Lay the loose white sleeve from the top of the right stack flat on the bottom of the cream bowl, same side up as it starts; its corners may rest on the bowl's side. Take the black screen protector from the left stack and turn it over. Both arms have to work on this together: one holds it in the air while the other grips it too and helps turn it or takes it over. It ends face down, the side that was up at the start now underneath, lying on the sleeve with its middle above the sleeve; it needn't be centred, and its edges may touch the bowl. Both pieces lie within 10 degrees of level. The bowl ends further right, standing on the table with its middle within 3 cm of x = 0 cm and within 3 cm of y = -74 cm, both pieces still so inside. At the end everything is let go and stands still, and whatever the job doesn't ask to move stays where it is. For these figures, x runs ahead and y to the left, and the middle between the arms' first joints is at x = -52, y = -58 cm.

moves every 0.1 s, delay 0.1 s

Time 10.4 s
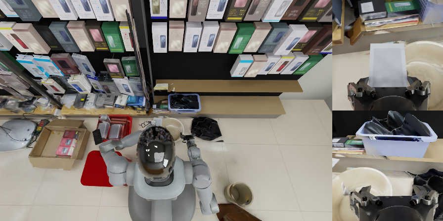C561 R548838384492558581599499511097e569787234 L481855402508587548599500484091e396775321

L560517495496506502500
L557522496496506502500e548501525
L543525497496504502500e538496523
L532523500498504502500
L517519501499502502500
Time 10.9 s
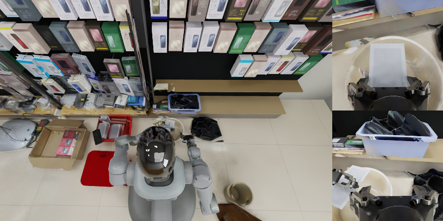C561 R548838384492558581599499511097e569787234 L510863400511590542597500474091e418778331

L509514499
L502507500e504492510
L500504500e500491510
L498501503
L498502501
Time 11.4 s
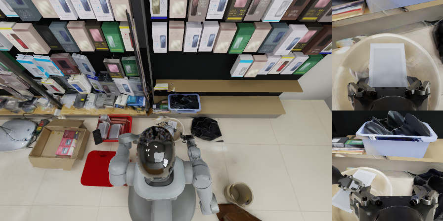C561 R548838384492558581599499511097e569787234 L514867400511591541596501473091e424777335

hold
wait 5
L501509498
L502519497
L500532496
L498539498e512502500
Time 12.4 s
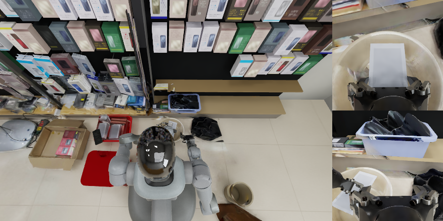C561 R548838384492558581599499511097e569787234 L515872399511590541596500473091e425777334

L496541500e514502500
L495539502
L495532502
L495528499
L496519500
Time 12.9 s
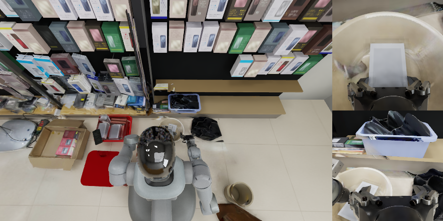C561 R548838384492558581599499511097e569787234 L515889399511591541596500473091e432779333

L498514500
L498509500
L499506499
L499503499499500500514
L499502499499500500506
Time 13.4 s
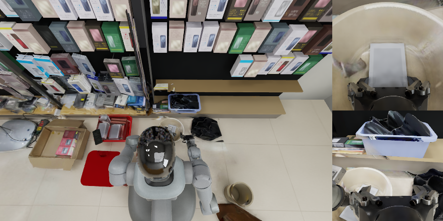C561 R548838384492558581599499511097e569787234 L515895399511591541596501473091e435780332

L499501500500500500505
hold
hold
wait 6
L500492500
L500484500
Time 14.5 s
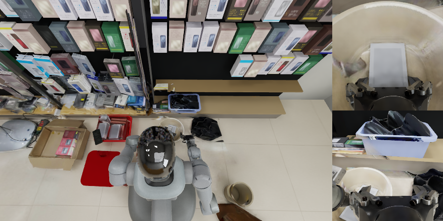C561 R548838384492558581599499511097e569787234 L514895399511591541596501473096e435780333

L501468500
L502456501501501499500
L498443501503499498494
L494437499503497498494
L482440497503495497488
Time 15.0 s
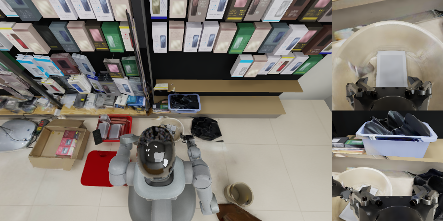C561 R548838384492558581599499511097e569787234 L510877399509590542597502475093e423777334

L472445496503495497490
L455460494503494498493
L451469492503495498500
L445479490502494499500
L444481491502494499500e453491471
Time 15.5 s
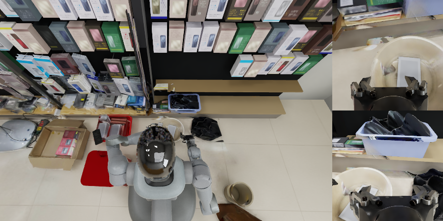C561 R548838384492558581599499511097e569787234 L489857397506588548599501486082e400771328

L444483491502494499500e455490468
L442484491502494499500
L443485493502494499500
L442487493501494499500
L441490492501494499500
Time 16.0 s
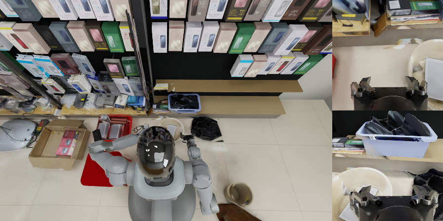C561 R548838384492558581599499511097e569787234 L458850393501586551600501497082e378763314

L440491492501494499500e467476465
L440494491500494500500e471475465
L440495492500493500500
L439495494501493499500
L439497493500494500500
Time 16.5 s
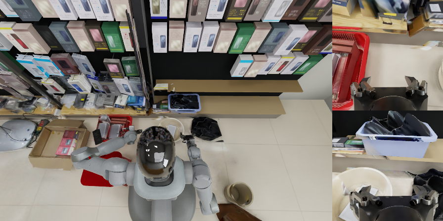C561 R548838384492558581599499511097e569787234 L427847388496586551600500509082e362748298

L438498492499493500500
L438497493499493500500
L434498493499493501500
L435498494499493500500
L434498493499493500500
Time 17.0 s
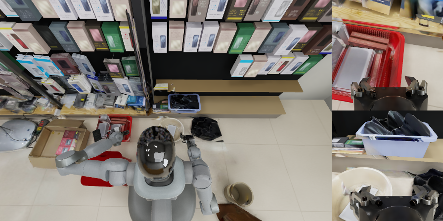C561 R548838384492558581599499511097e569787234 L396846384491587549598499520082e354730288

L433497494499493500500
L433498493498493500500
L433498493498493500500
L432499493498492501500
L432500491497492500500
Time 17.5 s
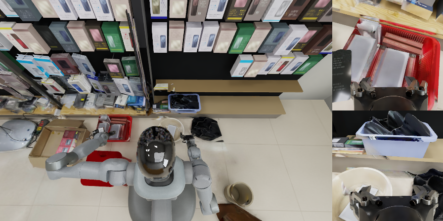C561 R548838384492558581599499511097e569787234 L364845380487588546595498531082e351717282

L435505491497493500500
L433508492498493500500
L448515493498495500500
L458518494498496500500
L477517496
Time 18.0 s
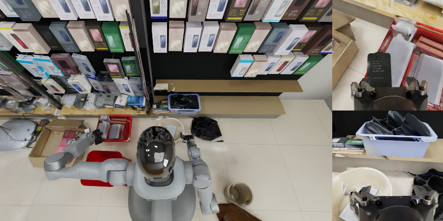C561 R548838384492558581599499511097e569787234 L336849376484590541592498540082e351716281

L484512497
L494506499
L499503500
hold
hold
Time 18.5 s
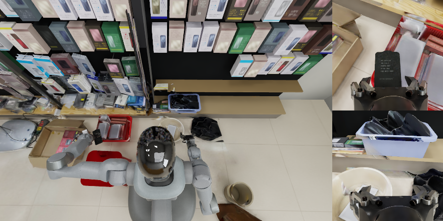C561 R548838384492558581599499511097e569787234 L331853375483590540591498542082e352719283

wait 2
L500505501499501500500
L500509501
L500510502
L499506502
L499505501
L499506500
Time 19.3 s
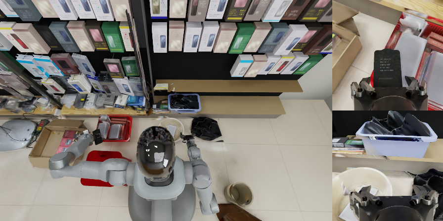C561 R548838384492558581599499511097e569787234 L331857376484590539591499541082e352722284

L500506500
L500505499
L500505500
L500504499
L500503499
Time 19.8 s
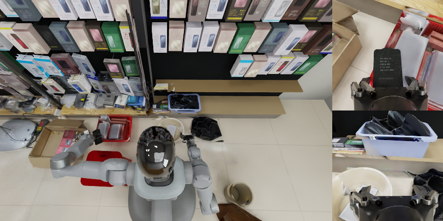C561 R548838384492558581599499511097e569787234 L331859376484590540591499541082e352724284

L499501500500500500494
L500501500500500500494
L500501500500500500488
L499500499500500501488
L498500499500500501488
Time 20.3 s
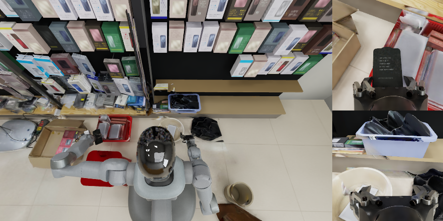C561 R548838384492558581599499511097e569787234 L332859376484590540591498540074e352725285

L497500499499500501491
L497501498499500501494
L497501498500500501494
L497501498500499501504
L498501498
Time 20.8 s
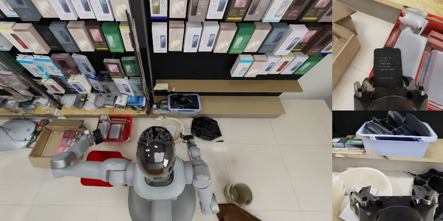C561 R548838384492558581599499511097e569787234 L332859376484590540592498540072e352725285

L498501498
L498501498
L498501498
L498501498
L498501498
L498501498
L498500498
L498500498
L498501498
L498501498
L498500498
L498494498
L498488498
L504474500
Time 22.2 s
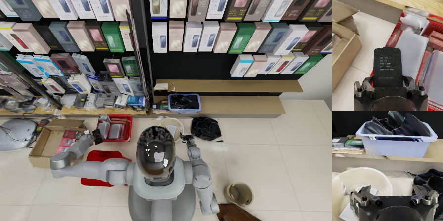C561 R548838384492558581599499511097e569787234 L331858376483590539591500541072e352723284

L512464504
L511474507
L508491505
L506500501
L504499501
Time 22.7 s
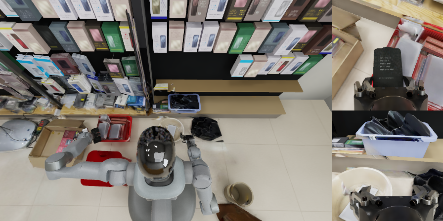C561 R548838384492558581599499511097e569787234 L332849376482590539591500541072e351717282

L503499501
L503499501
L503499501
L503499501
L502499501
L502499501
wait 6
R495498500499499503489 L508495501
R491496499498499506489 L515490502
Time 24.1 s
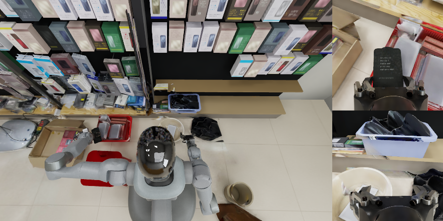C561 R547838384491558581599500512096e569788234 L333848376483590539591500541072e351716281

R482489500497498512491 L535480505502503491500
R473485499495497517500e515500509 L550473506504505482500
R471481500495496519500e520499511 L553472506504505480500
R471483499495495517500 L556476506504505480500
R471483499495496518500 L560480506504505480500
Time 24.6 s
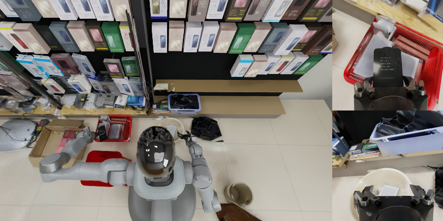C561 R535833382471560574595527516087e574788237 L354838378507590544590476535072e351709278

R471483500495497519500e527496515 L558482505503505481500
R472484499494496518500e536493518 L559486504503505480500
R471487497494495517500 L560487505504504480500
R471487497494495518500 L560490504503504480500
R470487497494495519500e520496517 L561490504503505480500
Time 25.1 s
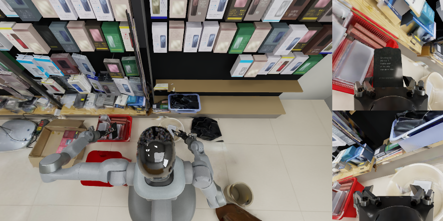C561 R519824381446553565578560517087e582787244 L385829381542577548578442525072e351709279

R471488499494495518500e518497518 L560490504504505480500
R470490499494496518500 L558490504504504480500
R469491501494496518500 L557492504503504480500
R468491502493496519500e506503521 L558492504503505480500
R468492504494496519500e506503524 L557491504503505481500
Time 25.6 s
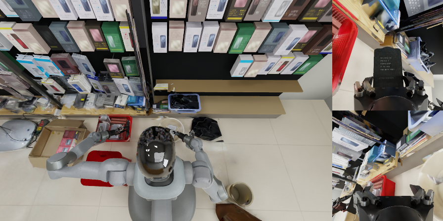C561 R504817381425537555552585513087e586788252 L416822384571552548553416514072e352721283

R468495504494495518500 L557491504503505481500
R467497505493495518500 L557491504503504480500e511546509
R467495509493496519500e495508528 L558492504503504480500e515551509
R468498509493496519500e496506530 L556491505503504480500
R468501509493496518500 L554490507504504481500
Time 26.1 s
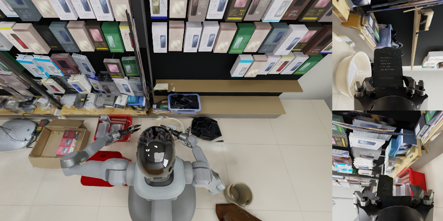C561 R488812384412514546519598506087e585791265 L447816386588520543520402505072e357741289

R472503509495497513500 L544493506503503486500
R475502509496498510500e496503525 L536495505502502490500
R482501507498499505500e506498523 L522497504501501496500
R488505503 L515499502
R494503500 L505500502
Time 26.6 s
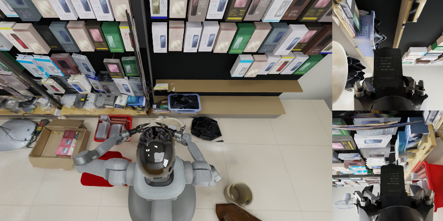C561 R476812389410500543501600500087e583793276 L465812388592501539501400500073e365756295

R498501501e504498505 L503499500e499497505
Re504498504 Le499496505
hold
hold
hold
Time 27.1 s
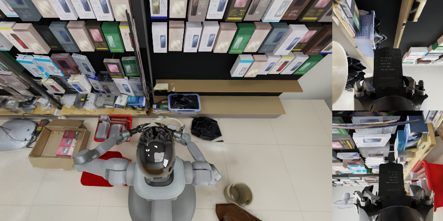C561 R475812389409501542501600500087e583793278 L466812388592501539501400500073e365755296

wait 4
R492500504
R484500507
R477500508500499501500e497500521
R476501508e500497525
R481503505
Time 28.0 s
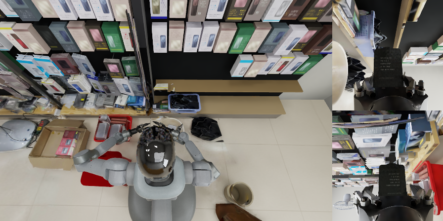C561 R469812392409500542500600500087e582793283 L466812388592501540501400500073e365755296

R485504502499499500500
R490501502e505495515
R493500502e511492517
R497503499500499499494
R499504497499499499494
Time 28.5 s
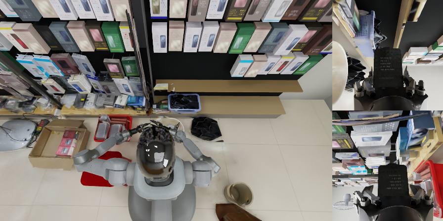C561 R464812394409500542499600500086e583792290 L466812388592501540501400500073e365755296

R500501499500500500488
R500500500500500500488
R499500500500500500488
R499500499500500500488
R499500499500500500490
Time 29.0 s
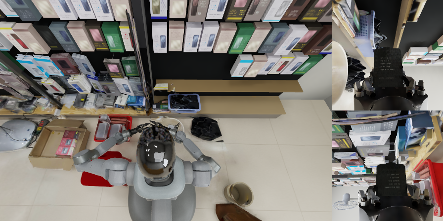C561 R464813394409500542500600499073e584791291 L466812388592501540501400500073e365755296

R499500500500500500494
R499500500500500500494
R499500499500500500494
R499500499500500500504
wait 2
L500500500500500500516
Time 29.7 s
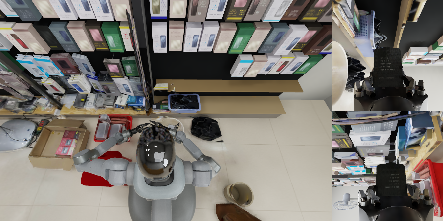C561 R464813394409500542500600499072e584791291 L466812388592501540501400500073e365755296

L500500500500500500516
L500500500500500500513
hold
hold
hold
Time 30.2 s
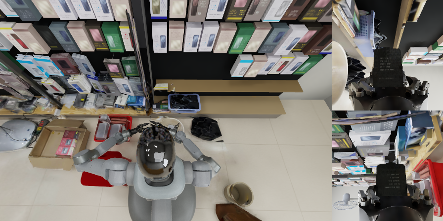C561 R464813394409500542500600499072e584791291 L466812388592501540501400500088e364755296

hold
R508501500500500498500 L494499499
R516501500499500496500 L488498499
R530505502498502487500 L472496497
R539508503497503479500e542474501 L460495496
R542508504498503476500e543470506 L453495497
R540511504498502475500 L455495497
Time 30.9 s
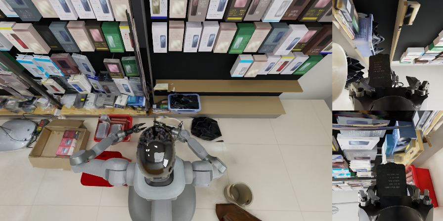C561 R476817395413522544522597495072e594785290 L455808386592500539500400500088e361750294

R536517504497502476500 L456495497
R535518507497503476500 L456495497e492480499
R532521508497503476500 L463496498e493483501
R529523508497503477500 L470498498
R527525509497503476500 L481500498
